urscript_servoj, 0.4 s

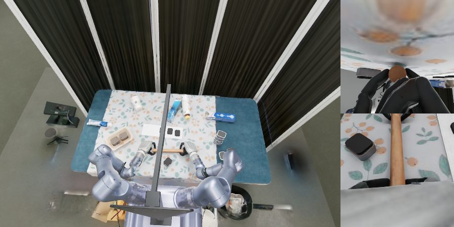R joints 45 -99 0 -93 -41 65 -14, 345 -87 17, -6 76 -65, 100 3 -5, 25, tips -11 96 117, -25 118 139, -30 80 93, -38 85 71, -52 85 59. L joints -47 -103 2 -94 37 74 22, 334 93 13, -1 -82 -57, 100 3 -6, 24, tips 19 94 114, 42 118 135, 34 78 80, 43 82 63, 56 84 49. Camera -140 -34 1329, 52 3 -86, 7 -100 1
servoj([0.7929, -1.7192, -0.0004, -1.6281, -0.7233, 1.1371, -0.2522]) # right
rq_move(192) # right
set_thumb([-0.011, 0.096, 0.117]) # right
set_index([-0.025, 0.118, 0.139]) # right
set_middle([-0.030, 0.080, 0.093]) # right
set_ring([-0.038, 0.085, 0.071]) # right
set_little([-0.052, 0.085, 0.059]) # right
servoj([-0.8218, -1.8015, 0.0367, -1.6333, 0.6424, 1.2957, 0.3796]) # left
rq_move(194) # left
set_thumb([0.019, 0.094, 0.114]) # left
set_index([0.042, 0.118, 0.135]) # left
set_middle([0.034, 0.078, 0.080]) # left
set_ring([0.043, 0.082, 0.063]) # left
set_little([0.056, 0.084, 0.049]) # left

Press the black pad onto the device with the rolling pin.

servoj([0.7886, -1.7336, -0.0021, -1.5997, -0.7345, 1.1306, -0.2395]) # right
rq_move(127) # right
set_thumb([-0.013, 0.091, 0.124]) # right
set_index([-0.025, 0.125, 0.141]) # right
servoj([-0.8204, -1.8051, 0.0433, -1.6019, 0.6647, 1.2754, 0.3529]) # left
rq_move(127) # left
set_thumb([0.022, 0.090, 0.121]) # left
set_index([0.042, 0.121, 0.136]) # left
